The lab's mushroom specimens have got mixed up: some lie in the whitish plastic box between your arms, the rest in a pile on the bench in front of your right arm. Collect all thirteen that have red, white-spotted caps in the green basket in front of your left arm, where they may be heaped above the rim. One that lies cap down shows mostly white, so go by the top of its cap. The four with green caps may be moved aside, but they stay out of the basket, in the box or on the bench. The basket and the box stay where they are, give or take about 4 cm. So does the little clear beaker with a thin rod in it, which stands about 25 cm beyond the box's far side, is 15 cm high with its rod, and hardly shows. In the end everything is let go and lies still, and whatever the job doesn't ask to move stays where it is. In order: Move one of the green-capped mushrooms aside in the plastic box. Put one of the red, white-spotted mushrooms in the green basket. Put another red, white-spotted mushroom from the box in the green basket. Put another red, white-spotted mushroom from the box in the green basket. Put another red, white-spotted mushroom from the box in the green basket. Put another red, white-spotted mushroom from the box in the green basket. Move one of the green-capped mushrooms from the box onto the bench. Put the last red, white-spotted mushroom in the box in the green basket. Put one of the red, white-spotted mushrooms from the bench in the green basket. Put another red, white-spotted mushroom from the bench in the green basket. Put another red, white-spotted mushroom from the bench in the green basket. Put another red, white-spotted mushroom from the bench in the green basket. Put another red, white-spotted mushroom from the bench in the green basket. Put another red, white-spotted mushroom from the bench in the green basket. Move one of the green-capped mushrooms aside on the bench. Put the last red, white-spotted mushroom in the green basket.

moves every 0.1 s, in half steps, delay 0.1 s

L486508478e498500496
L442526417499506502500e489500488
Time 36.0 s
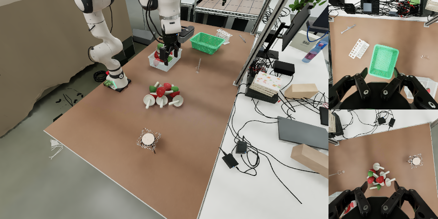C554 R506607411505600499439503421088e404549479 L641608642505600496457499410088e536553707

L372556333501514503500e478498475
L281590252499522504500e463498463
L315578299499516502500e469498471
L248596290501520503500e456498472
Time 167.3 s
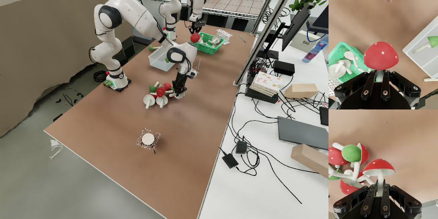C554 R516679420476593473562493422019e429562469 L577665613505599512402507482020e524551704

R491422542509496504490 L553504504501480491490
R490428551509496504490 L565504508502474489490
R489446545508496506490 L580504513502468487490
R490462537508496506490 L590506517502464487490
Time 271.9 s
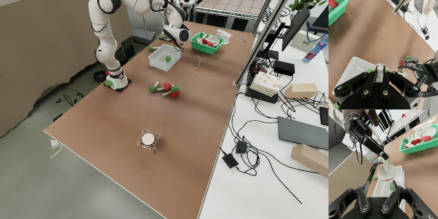C554 R516643550489549586577559476080e418553490 L538639575511590458491458410020e511550715

R440540413469524513500 L573498574502510504490
R441540412469526513500 L571500573501510506490
R441540412469526513500 L570500572501510506490
R441540412469524513500 L568502570501510506490
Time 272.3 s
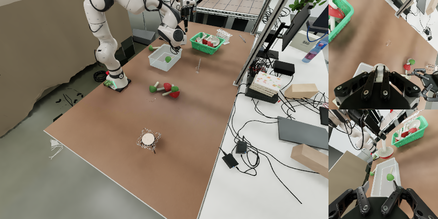C554 R511648538496559580569560460080e410550490 L551639582509591459489460409020e512549719

R441542412469524513500 L567502569501510506490
R444542411470522511500 L568502568501510506490
R446542412472522513500 L569504566500510507490
R446544412473522511500 L567504565498510506490
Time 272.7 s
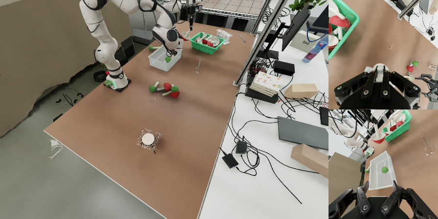C554 R506654525500569573560558445080e403548489 L564639590506592461486462409020e514549722

R446544412473520511500 L567506565498510506490
R446544415475520512500 L565506564498510506490
R446544415473522511500 L564506563500510507490
R449544415472524513500 L563504560500510507490
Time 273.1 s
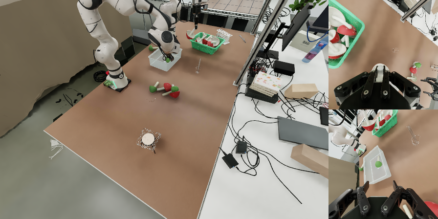C554 R502661513503576565551555434080e398548489 L576640598504593462484463408020e515549723

R449546415469526513500 L566502557500510507490
R448544416467526514500 L566500552498510506490
R448544416467526514500 L568502549497510508490
R448544416467526514500 L571506546497510508490
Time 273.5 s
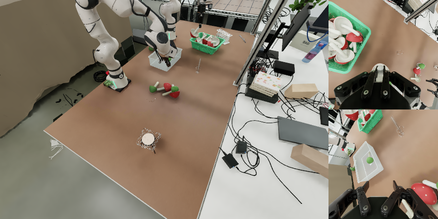C554 R497667501506584554538548421080e395547489 L587641607501593464482465408020e517549724

R448544416467526514500 L573510542499510509490
R450546417467526514500 L574512541500510507490
R451546419468526512500 L576512537500510507490
R452546421468526512500 L576512537498510506490
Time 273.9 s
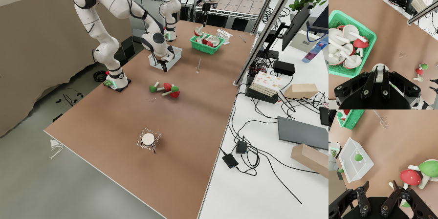C554 R492674489506591541524539411080e393547489 L599642615498594465479466408020e520549722

R452546421469524513500 L576512537498510506490
R453546420469524513500 L576512537497510508490
R455544421470524511500 L576512537497510508490
R458544426472522510500 L574512533498510506490
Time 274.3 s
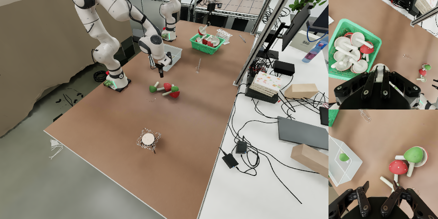C554 R487681477504596528510528404080e392547490 L611644622495594467477467409020e524550719

R467534446477516509500 L556510521498508506490
R474528460483510508500 L546510514498508506490
R480524469486506507500 L538508511497508505490
R484520474487506505500 L535506512497508505490
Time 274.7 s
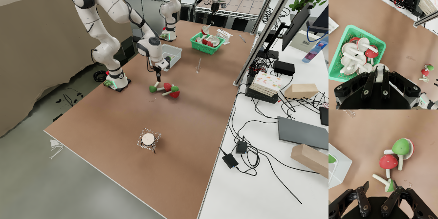C554 R483684470503598521502521402080e393547489 L619645627493595469475468409020e528550715

R484520477488504504500 L533506512495506504490
R485516483491504503500 L526504508495504504490
R487514487492502502500 L520502506495504504490
R490510490493500503500 L515502503495504504490
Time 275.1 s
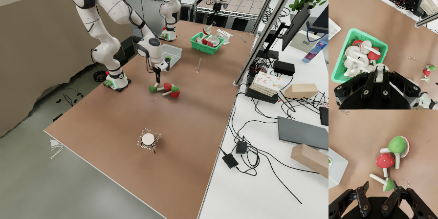C554 R482686468502598518499518402080e394547489 L624646629493595469474468409020e531551712

R490510493493500503500 L515502503495504504490
R490508493493500503500 L515502503495504504490
R492508494493500503500 L515502506495504504490
R493506496 L512502503495504504490
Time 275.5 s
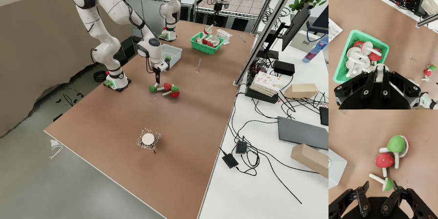C554 R482686467501599517499517401080e394547489 L626646630492595470473469409020e532551711

R494504498 L507502500493504503490
R497502498 L502500497493504503490
L499500497493504503490
L498500496493502503490
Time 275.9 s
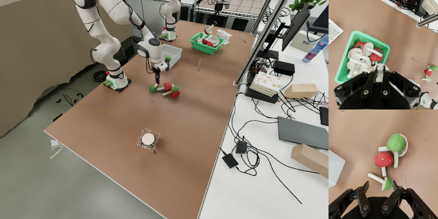C554 R481687467501599515499515401080e394547489 L627647631492595470473469409020e533552710

L498500496493502503490
L499500497495502504490
hold
hold
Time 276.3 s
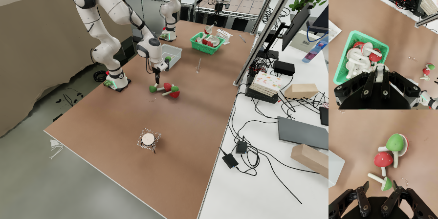C554 R481687467501599515499515401080e394547489 L627647631490594468473466410020e533552710

hold
L498500496
hold
hold
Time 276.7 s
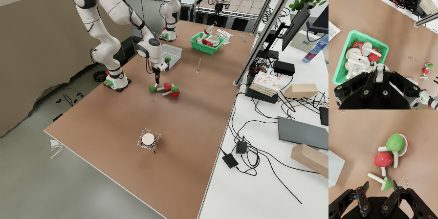C554 R481687467501599515499515401080e394547489 L627647630490594468472466410020e533552710

hold
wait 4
R504508498504498493476 L497506501508504496490
R508516496509498487476 L497512501514508493490
R512532493516498477479 L494522501525516488490
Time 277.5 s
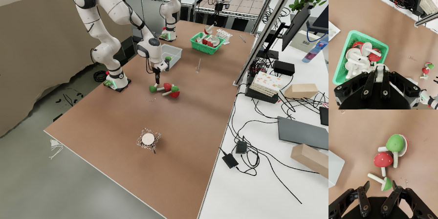C554 R482687467503599516499516401067e395547489 L627647630490594469471467410020e533552709

R511546491523496470489 L493530500533522484490
R511556491528494463500 L494534498538526483490
R514560490527494460500 L493534496540526481490
R517562490523494462500 L496538495537524484490
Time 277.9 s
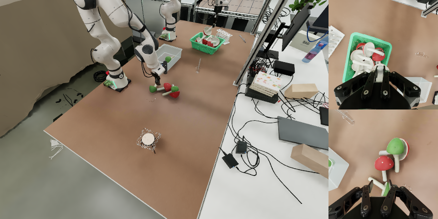C554 R484692466520594529503529404056e398548486 L625652630494599485456484412020e534552706

R520564492520494467500 L498542496532520485490
R524568500513494477500 L499554497522512489490
R533572508506494487500 L502566501514506493490
R538568516503494492500 L506564502507500493490
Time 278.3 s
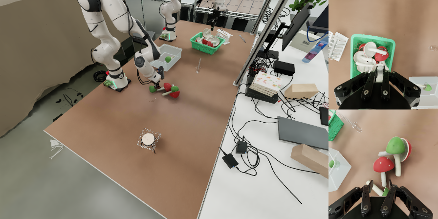C554 R484700466531588536507536407056e407550482 L623659629496600498447497415020e535554701

R538566519501496496500 L509562501503500492490
R536564518 L507556500501500491490
R533562515 L503550499500500493490
R531560514 L501536498499500494523
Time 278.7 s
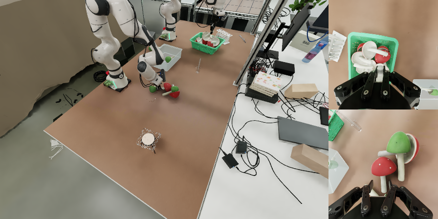C554 R488708469532587538508538408056e416553480 L624667630497600501447499415020e537555697

R528556512 L499522497497500493523
R524544507497498498460 L501512496497500493522
R519532501497498498460 L498506496496500495513
R514522497497498498460 L498484496496500495500
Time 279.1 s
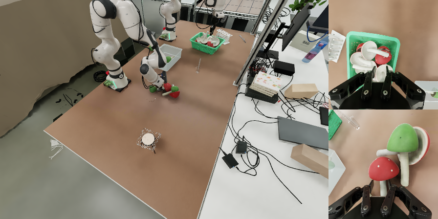C554 R490713471531587539509538408043e422556479 L625669630497600502447500415042e538556696

R512514496495498497460 L498462496496500495500
R512512496495498497466 L497434505
R509510497497498498476 L497410512
R508510498497498498481 L494424515
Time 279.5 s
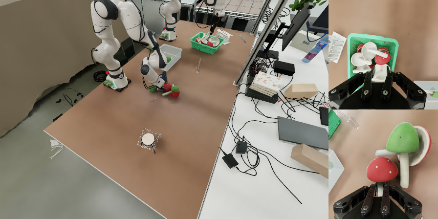C554 R491714471532587538509537408019e424556479 L625664629499600499447499415042e537555699

R506488499498498499481 L494430542489498505538
R504468498498500499481 L492440562480496511538
R501440498 L491442584472496517535
R497414498 L485444594467498521526
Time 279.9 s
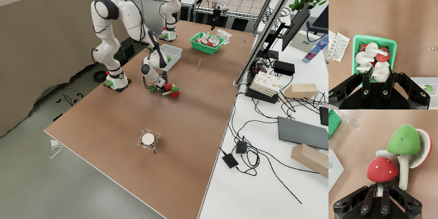C554 R492713471532587537511536407019e422555479 L626654634496600492449491414064e534553705

R493390500 L478452582469500517517
R485376504 L473462564473502515508
R476386510 L472474541480502511500
R471388521506502502490 L474486521488504507500
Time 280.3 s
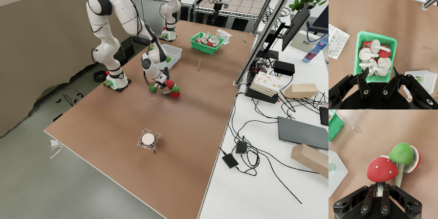C554 R496700469533588535511533406019e413551482 L627648645488597479452476416081e532551713

R469390527507502504490 L477494509494504505500
R470394530507502504490 L479498503496504502500
R470396530507502504490 L481500504
R468406529507502504490 L483500503
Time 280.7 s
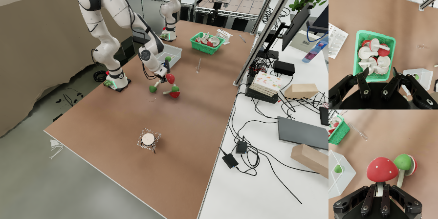C554 R497686472533587536512534407019e400548486 L626647646487597477452474416081e531551715

R466418528505502506490 L483498503
R465432522504504505490 L486496503
R466448518503504507490 L489496502
R465460515503502507490 L493498500
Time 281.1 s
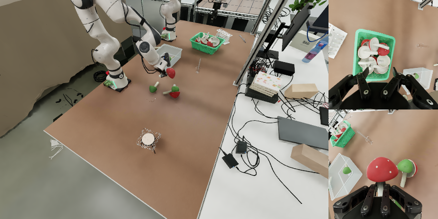C554 R497675474535586537512535407019e390547489 L624647646487596476451473417081e530551716

R464468514502502508490
R466472511502502508490
R464474510502502508490
R466476508503502509490 L504502501
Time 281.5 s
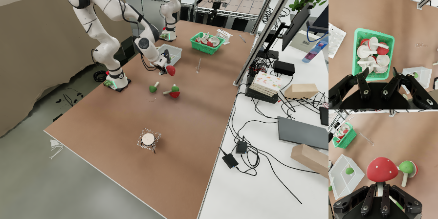C554 R497671476535586537512535407019e386547491 L623647646486596476451472418081e529550717

R467476506503502509490 L504502501
R468478505502504508490 L504502501
R469482503502504508490 L504502501
R469488503502502508490 L504502501
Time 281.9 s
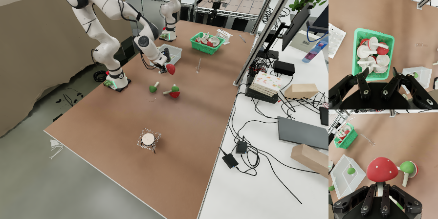C554 R497669477535586537512535407019e384547491 L623647646486596476451472418081e529550717

R467492502502502508490 L504502501
R466494501502502508490 L504502501
R467496499502502508490 L506502499
R466496501502502508490 L504502498
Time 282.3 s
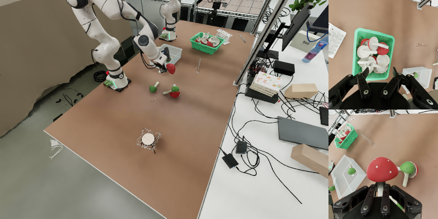C554 R497668477534586537512535407019e383547492 L623647647486596476451472417081e529550717

R471496500501502506490 L504502498
R480496501 L504502498
R489496502 L504500498
R496498502 L504500498
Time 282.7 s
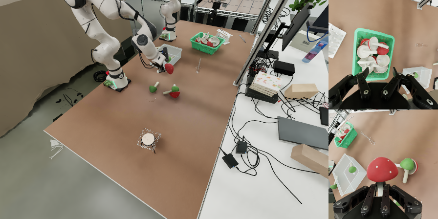C554 R493668477532587537510536407019e380547493 L623647647486596476451472417081e529550717

L506498499
L506498499
R504504498 L503498499
R504504498
R504504498
R504502498
R504504498
R504502498
R504502498
R504502498
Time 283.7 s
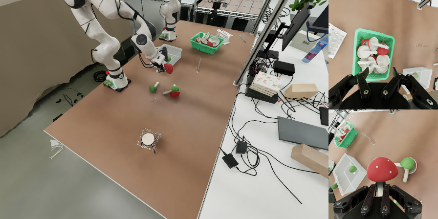C554 R492668477532587537510536407019e379547493 L624647646487596476451473417081e529550717

R506500499
R506498499
R506498499
R506498499
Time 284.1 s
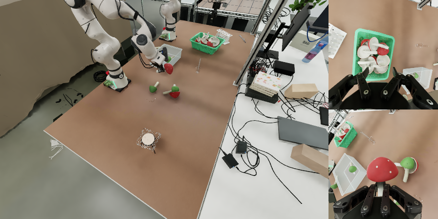C554 R493668477532587537510536407019e380547493 L624647646487596476451473417081e530550717

hold
hold
hold
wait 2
R504494515503504507490 L486496493498502499484
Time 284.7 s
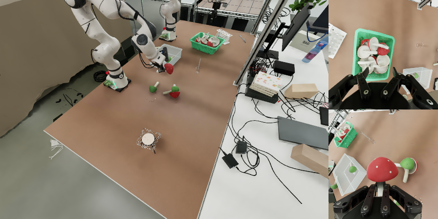C554 R493668477532587537510536407019e380547493 L624647646487596476451473417081e529550717

R507490532505506513490 L474492485498504496484
R513482559508512527490 L451486472495506489488
R515476581511516537490 L433480464493508486500
R512480564509514530490 L438482477493506488500
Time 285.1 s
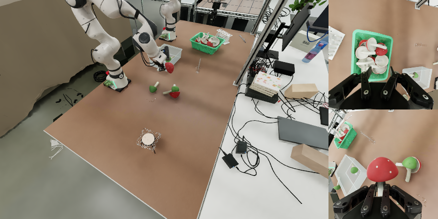C554 R495666483526588539503540408019e381547494 L621646642488596475447473420065e528550718

R514480568509516533490 L427482479495506487500
R511480573511518537490 L423480482495506487500
R508484559507514532490 L436486488496502488500
R513482567508514534490 L427486482495504487500
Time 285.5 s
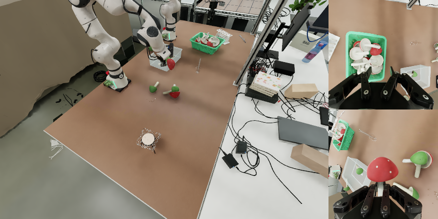C554 R497663493516589542491544410019e385547494 L612643636492596473442473423065e523550723

R513480574510516538490 L424484480494504484500
R509484562507514532490 L437490486496504488500
R512482568508516534490 L429488483495504487500
R512480576510518538490 L427486479493504486500
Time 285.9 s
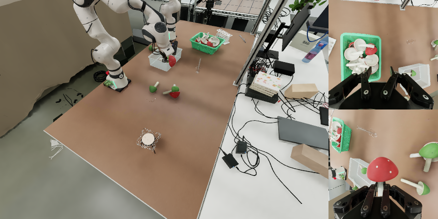C554 R499660502507589545479546414019e390547494 L604640632496595471438475426065e518550728

R507484561507514532490 L441490487495502487500
R513482567507514536490 L432488483495504487500
R513482574509516540490 L427486479495506487500
R510484560506514533490 L441490487496504488500
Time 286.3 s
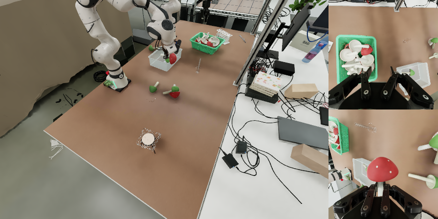C554 R501657512496586550466546418019e396547493 L596638627500595468433476429065e513550732

R512484568507514536490 L435490482495504487500
R512482576509516540490 L431488480494504484500
R507484561506514533490 L444492486495502487500
R512482571507514536490 L436490483495504487500
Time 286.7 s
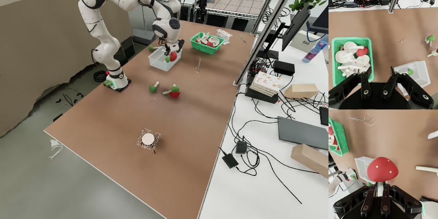C554 R503655521487583554454544423019e403548491 L587636622504594466429478433065e510551736

R514478579509518540490 L431488480493504486500
R510480567509514533490 L446492487493502488500
R513478577510516536490 L439492483493504486500
R515476585512518539490 L434490479493504486500
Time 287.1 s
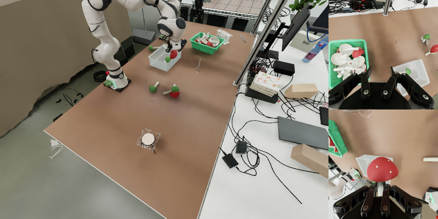C554 R505653530479579558444539427019e410550490 L579634617507593463426480436065e507552739

R510478570509516533490 L446494487493502488500
R515478578511516537490 L439492483495504487500
R515476585514518541490 L436490481493504486500
R517472599515520546490 L425486471492506483500
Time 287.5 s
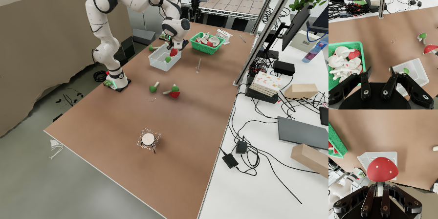C554 R507651540472572564433533434019e417553489 L571632612511591461422483439065e504553741

R520472606515522549490 L418486468491506482500
R522472609514522551490 L416486467491508482500
R522472609516522552490 L418486468491508482500
R521472608516520552490 L419486469491508482500
